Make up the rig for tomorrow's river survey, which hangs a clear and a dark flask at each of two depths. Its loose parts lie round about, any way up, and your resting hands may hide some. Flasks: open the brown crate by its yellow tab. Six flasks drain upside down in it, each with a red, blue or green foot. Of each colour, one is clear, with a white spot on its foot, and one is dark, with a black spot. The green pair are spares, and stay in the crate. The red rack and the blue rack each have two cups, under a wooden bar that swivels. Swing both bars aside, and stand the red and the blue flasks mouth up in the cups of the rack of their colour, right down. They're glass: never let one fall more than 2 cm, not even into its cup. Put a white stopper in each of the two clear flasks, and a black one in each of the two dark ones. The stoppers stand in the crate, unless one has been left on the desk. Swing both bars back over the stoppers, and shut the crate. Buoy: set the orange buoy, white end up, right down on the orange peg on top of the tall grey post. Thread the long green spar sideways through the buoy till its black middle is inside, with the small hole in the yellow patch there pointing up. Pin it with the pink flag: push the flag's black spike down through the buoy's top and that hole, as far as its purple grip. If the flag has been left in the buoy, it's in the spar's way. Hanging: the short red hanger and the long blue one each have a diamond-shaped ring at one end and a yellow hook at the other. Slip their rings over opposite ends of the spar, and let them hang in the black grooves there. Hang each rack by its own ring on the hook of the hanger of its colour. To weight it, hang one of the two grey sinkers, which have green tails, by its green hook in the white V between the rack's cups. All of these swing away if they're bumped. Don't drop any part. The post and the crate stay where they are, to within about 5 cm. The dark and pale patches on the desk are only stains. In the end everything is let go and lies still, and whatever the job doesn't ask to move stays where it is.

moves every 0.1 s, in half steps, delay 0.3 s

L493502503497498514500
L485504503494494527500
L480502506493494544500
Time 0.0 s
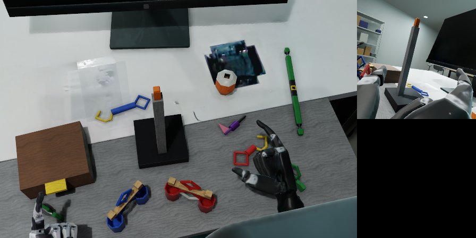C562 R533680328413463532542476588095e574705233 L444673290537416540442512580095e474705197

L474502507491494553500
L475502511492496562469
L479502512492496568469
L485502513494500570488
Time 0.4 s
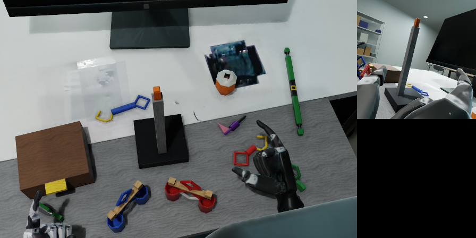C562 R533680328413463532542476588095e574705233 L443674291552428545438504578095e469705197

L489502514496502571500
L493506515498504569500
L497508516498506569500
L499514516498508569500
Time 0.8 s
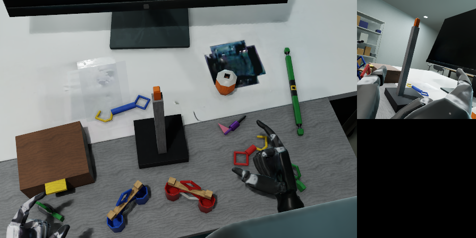C562 R533680328413463532542476588095e574705233 L441676293578462549441480578063e455703197

L501516516500510569500
L500518518501510567500
L500518518503510568500
L500516518507512569500
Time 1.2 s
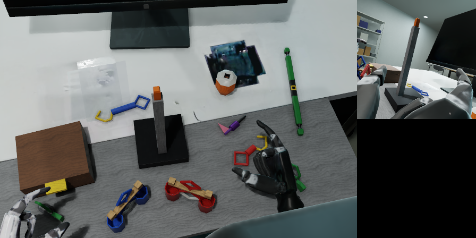C562 R533680328413463532542476588095e574705233 L441680296588504547459457580063e442700199

L500514518509512567500
L498512518511514566500
L499508516513516566500
L497516504510520571500e384400497
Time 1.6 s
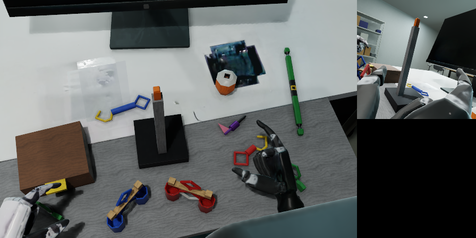C562 R533680328413463532542476588095e574705233 L441685300579545542489443582063e432695203

L497510505513520568500
L501508506515524566500
L496500509518524563500e438424524
L497498505518526563500
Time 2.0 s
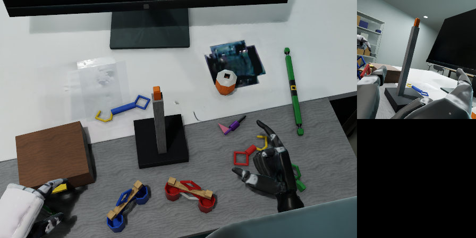C562 R533680328413463532542476588095e574705233 L440688303555573541524439576063e415682203

L495498505518526563500
L493496505519528559500e458432526
L493496503517530558500e460430527
L483498505516530560500
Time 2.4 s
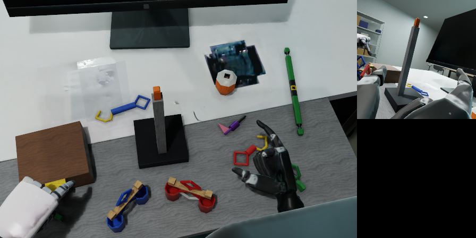C562 R533680328413463532542476588095e574705233 L439690305524586545560450563063e404670207

L480498506519532559500
L480506510514528550500
L479514512510522543500
L482522519506516530500e490470531
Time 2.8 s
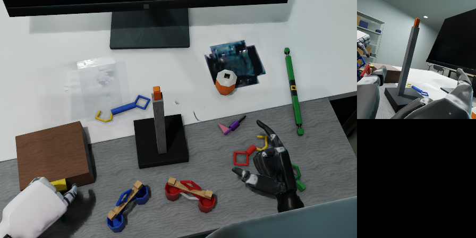C562 R533680328413463532542476588095e574705233 L437691306497584554587475543063e398660211

L487528522502512519500e493478533
L491516516500506508500
L496502507
L500496502
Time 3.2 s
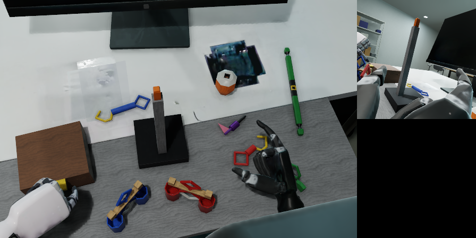C562 R533680328413463532542476588095e574705233 L434695308484577561596497528063e396654216

hold
hold
L495510505
L490520510
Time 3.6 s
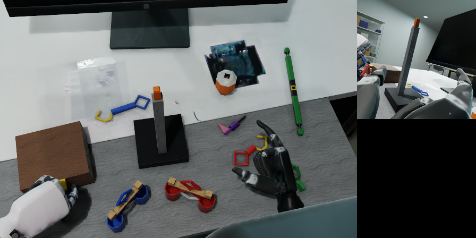C562 R533680328413463532542476588095e574705233 L434696310483577562596500527063e395653218

L491522514
L497520514e497486524
L499516514e495480525
L497516514
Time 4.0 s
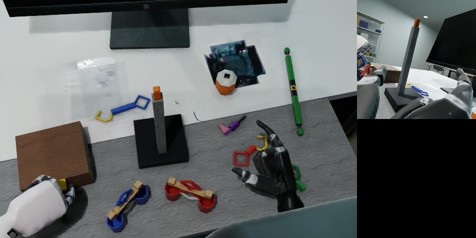C562 R533680328413463532542476588095e574705233 L432698311483577562596500527063e395653219

L494506511
L497500505
L502500500500500500467
L502500500500500500467
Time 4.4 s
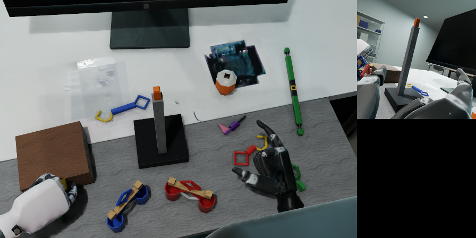C562 R533680328413463532542476588095e574705233 L431701313483577561596500527063e395653223

L500500500500500500489
L500502500500500502494
L498502500500500502494
L498500500500500500494
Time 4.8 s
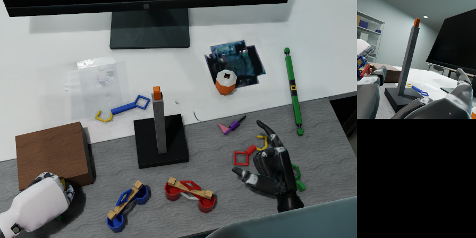C562 R533680328413463532542476588095e574705233 L431701313483577562596500527043e395652223

L498492500502500502504
L498482500504500503500
L497466504507500504500e487460502
L499454506510500502500e485452503
L495436515513500505500
L492428521515500505500
L490428531517500506500
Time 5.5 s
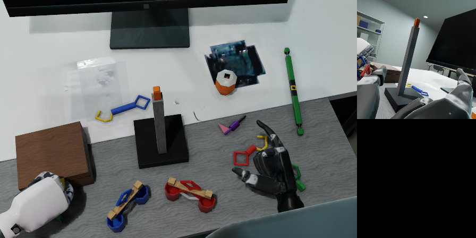C562 R533680328413463532542476588095e574705233 L431699313482575563596500527043e394650223

L486426538520500504500
L487428546520500504500e496470520
L487428553520500504500e498472528
L484430560522498504500
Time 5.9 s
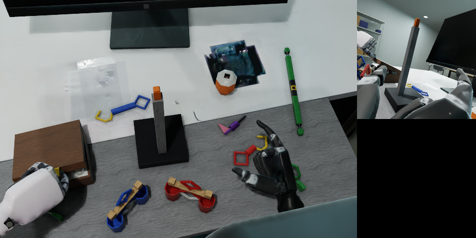C562 R533680328413463532542476588095e574705233 L431689316481570569597501526043e393644224

L479436565522498504500
L478448567520498504500
L478456567518498504500
L480466569518498504500
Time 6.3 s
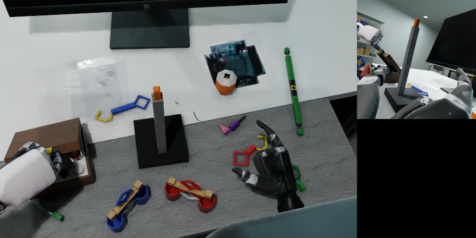C562 R533680328413463532542476588095e574705233 L428678325480561576597501525043e393640228

L480474569518498504500
L479482571516496503500e518508555
L479486571516496503500e521508557
L479496571516498503500
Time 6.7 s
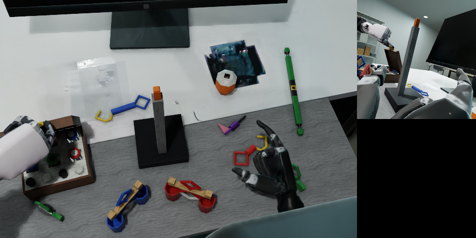C562 R533680328413463532542476588095e574705233 L425670337478551583597501525043e395641236

L479502571516498503500
L482508558512498502500
L487510546508498502500
L491510533506498501500
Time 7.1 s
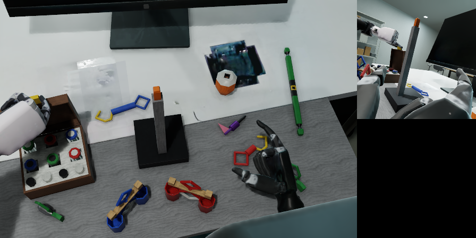C562 R533680328413463532542476588095e574705233 L421668350477541588597501525043e398644245

L493508525
L495506513
L499504506
hold
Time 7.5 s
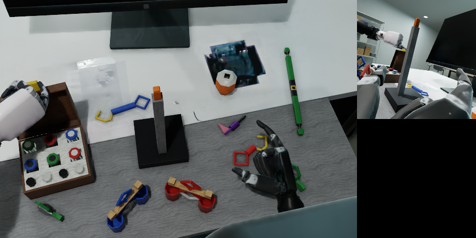C562 R533680328413463532542476588095e574705233 L419669358475535590597501526043e403647253

hold
hold
L500502500502500498526
L500502500502500500526
L500500500500500500513
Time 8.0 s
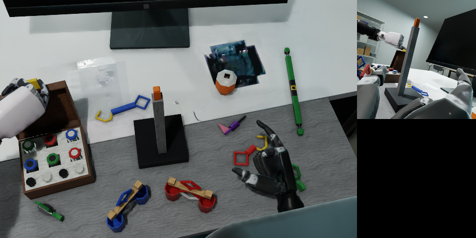C562 R533680328413463532542476588095e574705233 L419669359475535590596501526043e404647254

hold
hold
hold
hold
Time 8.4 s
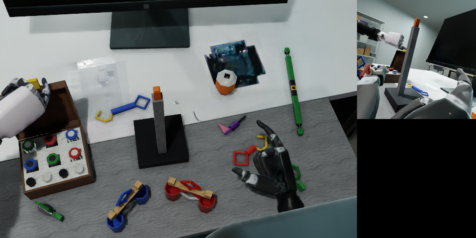C562 R533680328413463532542476588095e574705233 L418669359475534590596501527057e404647254

L503496486
L506490473
L513490454498502498460
L512488441496500497460
L532514425486506487462
L550538414478512479484
L561556412473516474500
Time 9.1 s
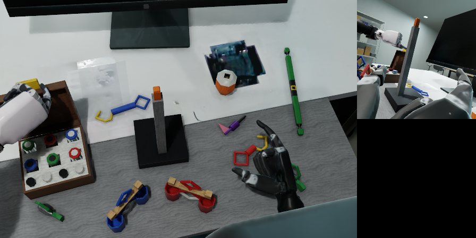C562 R533680328413463532542476588095e574705233 L421668354476535591597500526031e401647249

L562562415471518474500
L564554415471520472500
L566546413473520472500
L565536409473520472500
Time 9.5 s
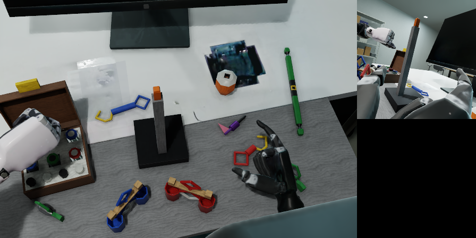C562 R533680328413463532542476588095e574705233 L431673339489549587597488519000e397646239

L566532405473522470500
L564524405473522470500
L562520404473522472500
L554522415478518475500
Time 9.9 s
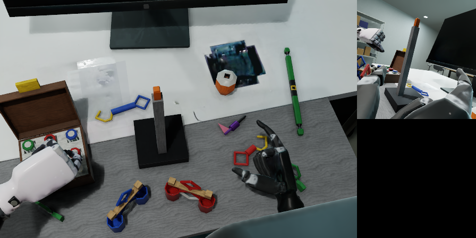C562 R533680328413463532542476588095e574705233 L444680323512563577595471509000e395648233

L548526426482516478500
L531538449487510485500
L517546469491506492500e504514499
L507532485495502497500e503508505
